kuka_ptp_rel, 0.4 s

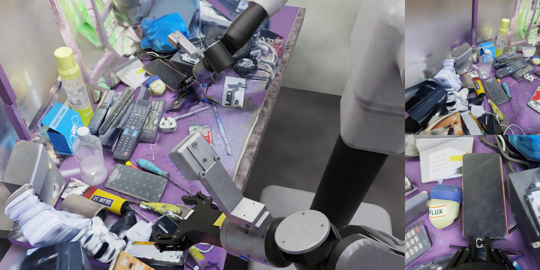R joints 70 29 -108 -79 130 -16 -66, 543 -198 19, 53 -31 -79, -52 -86 0, 16. L joints 28 41 -57 -120 -17 56 -68, 357 428 289, 74 -31 -59, -38 -92 1, 70. Camera 233 707 818, 17 -65 -74, -97 -25 -1

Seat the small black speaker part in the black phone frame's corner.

R: PTP_REL {A1 -0.53, A2 -0.37, A3 -0.11, A4 0.83, A5 -0.09, A6 -0.09, A7 0.54}
R: GRIP(16.8)
